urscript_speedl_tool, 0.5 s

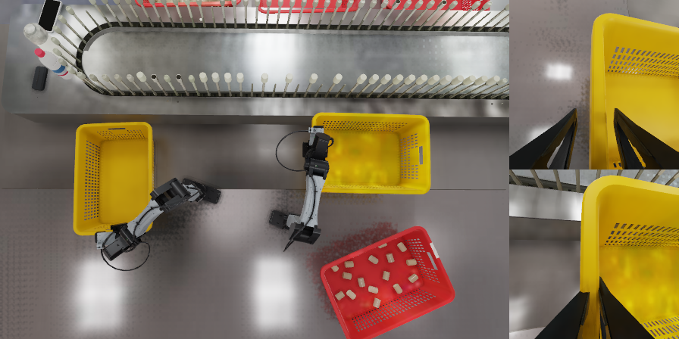R 287 1285 285, 16 81 57, 98 -17 -3, 9. L -593 1385 -108, -67 73 10, -5 -18 98, 52. Camera 1532, 2 99 13, 100 -2 0

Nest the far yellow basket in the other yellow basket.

speedl(in_tool([0.020, -0.143, -0.021, 0.02, 0.00, -0.04]), a=5) # right
rq_move(255) # right
speedl(in_tool([0.000, 0.001, 0.001, -0.01, 0.00, 0.00]), a=5) # left
rq_move(255) # left
